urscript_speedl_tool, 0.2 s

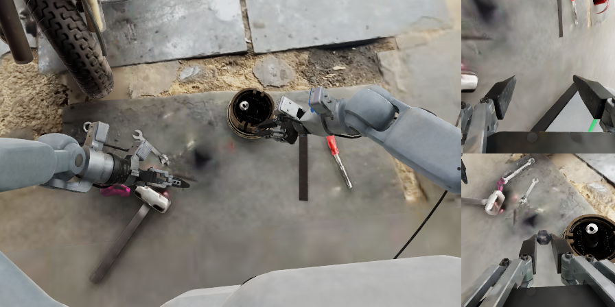R 70 1003 336, -72 69 9, 26 14 95, 20. L -128 992 196, 71 70 -5, 69 -70 -16, 74. Camera 1192, 0 96 27, 100 0 0

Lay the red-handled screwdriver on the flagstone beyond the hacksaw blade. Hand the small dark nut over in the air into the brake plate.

speedl(in_tool([0.008, 0.082, 0.033, -0.18, -0.51, -0.01]), a=5) # right
rq_move(255) # right
speedl(in_tool([-0.058, -0.090, -0.040, 0.55, -0.09, 0.28]), a=5) # left
rq_move(35) # left
